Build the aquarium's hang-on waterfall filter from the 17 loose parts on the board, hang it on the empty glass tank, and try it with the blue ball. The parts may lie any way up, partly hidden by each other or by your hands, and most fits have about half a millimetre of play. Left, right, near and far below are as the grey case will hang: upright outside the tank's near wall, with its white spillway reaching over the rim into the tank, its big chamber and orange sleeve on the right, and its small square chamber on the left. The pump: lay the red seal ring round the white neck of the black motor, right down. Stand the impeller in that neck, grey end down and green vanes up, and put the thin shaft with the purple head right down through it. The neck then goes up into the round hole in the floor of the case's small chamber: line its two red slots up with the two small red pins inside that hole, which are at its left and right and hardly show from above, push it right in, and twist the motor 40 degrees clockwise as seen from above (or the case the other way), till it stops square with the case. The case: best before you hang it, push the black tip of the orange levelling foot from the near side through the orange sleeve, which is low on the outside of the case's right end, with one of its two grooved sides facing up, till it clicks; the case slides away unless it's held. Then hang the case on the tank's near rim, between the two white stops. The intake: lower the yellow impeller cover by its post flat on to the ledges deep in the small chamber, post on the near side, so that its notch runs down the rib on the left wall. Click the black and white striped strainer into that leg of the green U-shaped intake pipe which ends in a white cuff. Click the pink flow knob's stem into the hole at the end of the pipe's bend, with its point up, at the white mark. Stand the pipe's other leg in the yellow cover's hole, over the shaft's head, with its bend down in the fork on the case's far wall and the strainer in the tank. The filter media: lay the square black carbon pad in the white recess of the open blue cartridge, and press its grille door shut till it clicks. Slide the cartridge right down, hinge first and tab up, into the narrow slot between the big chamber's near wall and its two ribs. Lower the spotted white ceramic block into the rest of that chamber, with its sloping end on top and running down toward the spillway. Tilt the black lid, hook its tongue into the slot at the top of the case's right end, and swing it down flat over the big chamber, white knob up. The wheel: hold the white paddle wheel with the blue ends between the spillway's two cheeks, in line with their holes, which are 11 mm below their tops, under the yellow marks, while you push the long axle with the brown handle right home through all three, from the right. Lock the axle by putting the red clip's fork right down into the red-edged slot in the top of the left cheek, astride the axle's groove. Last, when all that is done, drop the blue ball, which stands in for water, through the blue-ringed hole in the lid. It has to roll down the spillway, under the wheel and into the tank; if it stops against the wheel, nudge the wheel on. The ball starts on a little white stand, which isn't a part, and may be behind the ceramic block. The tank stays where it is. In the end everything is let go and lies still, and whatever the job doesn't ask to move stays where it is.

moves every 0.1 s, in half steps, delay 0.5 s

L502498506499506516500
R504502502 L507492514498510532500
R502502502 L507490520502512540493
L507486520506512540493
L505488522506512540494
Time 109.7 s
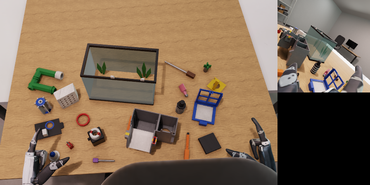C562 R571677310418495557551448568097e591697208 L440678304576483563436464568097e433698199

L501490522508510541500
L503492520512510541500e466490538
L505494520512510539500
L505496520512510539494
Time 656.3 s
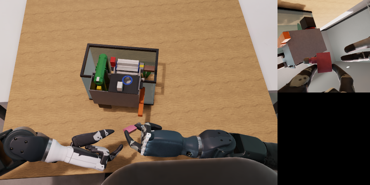C562 R494661308429525566429469436025e604664287 L486663303577515563548551429037e386638262

hold
hold
hold
hold
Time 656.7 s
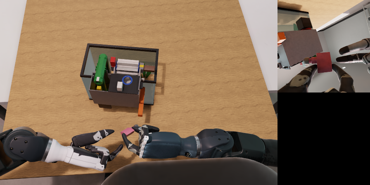C562 R493661307427524564431471433025e604662289 L486663303577515563548551429037e386638262

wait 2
L509504509500510496500
L517506515502516492500
L521508519502516492500
L515506511502512496500
L513506509502506500500
L514504507e509490519
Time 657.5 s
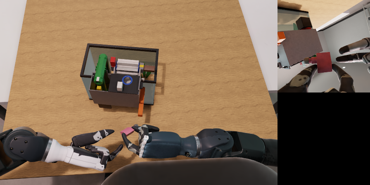C562 R493660308427524564432471433025e604661289 L486663303577514562548551429037e387638262

L514504507e509488519
L513500509
L515500509
L512500507
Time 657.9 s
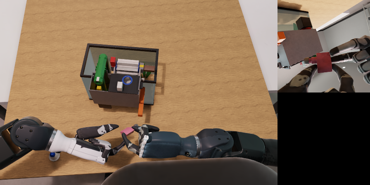C562 R493660308427524564431471433025e604661289 L488663306582510556545549425037e390642266

L506502504
L502502504
hold
hold
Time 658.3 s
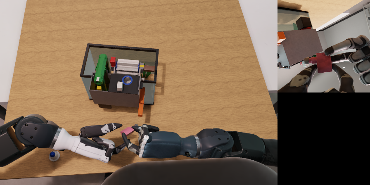C562 R493660308427524564431471433025e604661289 L491664307583510555543550425037e391641269

hold
hold
L500502500500502502465
L500502500500502500465
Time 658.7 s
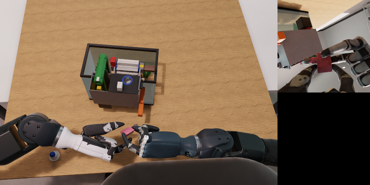C562 R493660308427524564431471433025e604661289 L492664308583510554543550425037e392641270

L500500502500500500490
L500500502500500500490
L500498500500500500490
hold
hold
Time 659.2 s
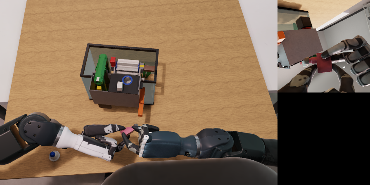C562 R493660308427523565431470434026e604661289 L492664308583510554543550425015e392641270

hold
hold
R502500500500500500525
R500500500500500500525
R500500500500500500516
R500500500500500500505
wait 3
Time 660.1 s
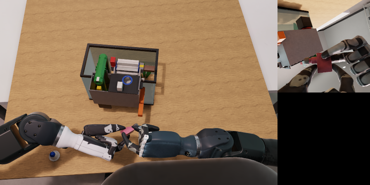C562 R493660308427524565431470434033e604661289 L492664308583510554543550425015e392641270

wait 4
R515496489
R525494479
R531494480
R523500491
R518498493
R517496491
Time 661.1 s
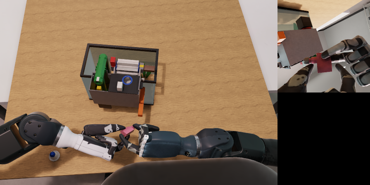C562 R493660308427523564431470433041e604661289 L492664308583510554543550425015e393641270

R517496491
R516498493
R514498493
R514498493
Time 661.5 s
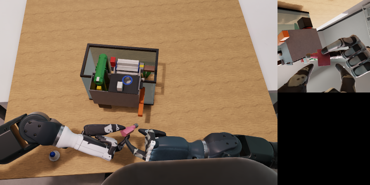C562 R497659304427524564432471433041e608660287 L492664308583510554543550425015e393641270

R514496493
R510498499
R506500502
hold
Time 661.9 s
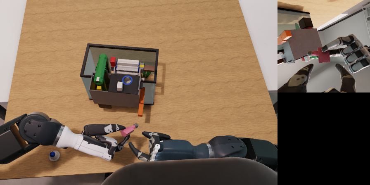C562 R500658302427524564432471433041e610659285 L492664308583510554543550425015e393641270

hold
hold
hold
hold
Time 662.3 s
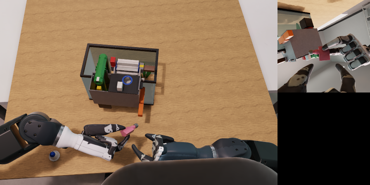C562 R501658301427524564432471433041e613658284 L492664308583510554543550425015e392641270

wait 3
R530496506494510504500 L492496507500490492490
R557494514486518505500 L481492513499480484490
R567502514484518503500 L477496511497480484490
R571504516486520503500 L475500511495480484490
R577500517484520505500 L475496513495478484490
R571502512484518503500 L477498511495478486490
R571504514484520501505 L477498509497480484490
R573502512484520503505 L477498511497478482490
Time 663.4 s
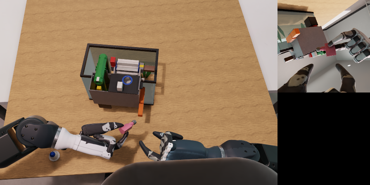C562 R508656302431525568428464440041e617657279 L490663310580505560551547428015e391642267

R571502512486518503500 L477500511497480486490
R573504514484518503500 L477500509497480486490
R575504517484520503500 L477496513497478484490e496532466
R573504516486520501500e530468442 L479498511497480486490e498534468
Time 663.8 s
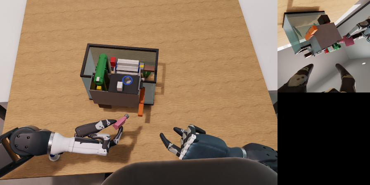C562 R521655306439530573423455454042e627652269 L486661313570498571566539436015e388645261

R573504514484520501500e528468440 L479500511495480484490
R575510513480520503500 L479500511497478482490
R570512510482518501500 L483500509497480484490
R573504514484520501500 L483500509497482484490
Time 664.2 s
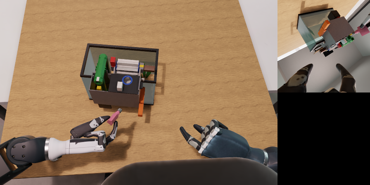C562 R534654308446535577421446469043e635645259 L482660316558492581579531447015e387648256

R575500515482520503500 L481496511497480484490e510538473
R571502514484518501500e513454457 L481496511499480486490e512540473
R569502514486518499500e509458458 L481500509497480484490
R564512506482516501500 L483502509497482486490
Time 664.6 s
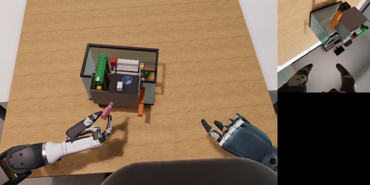C562 R547652311454541579421440486043e640638250 L477659319544488589589520459015e386654250

R556514503484514501500 L486500507499486488490
R546506507488512499500 L490498505499488490490
R528506504492506500500 L494498504500492494490
R510502501 L497498510500494496490e512524495
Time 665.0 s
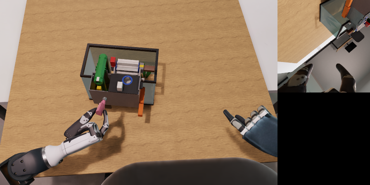C562 R561650316463547580423436502043e642628242 L473657322530485594595510471015e388660246

Re500514492 L495498518500494496490e516524501
Re503518490 L497498518500494496490
R502514496 L499502516498496498490
R500516496 L499498516500496498490
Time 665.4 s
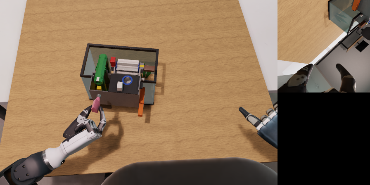C562 R570651317469554578425435515043e643621238 L471657324519484597598502481015e389664244

R498506498 L497496518500496496490
R498504498 L497496518
Re500520492 L497496514500496496490
Re500520492 L500494508e508512500
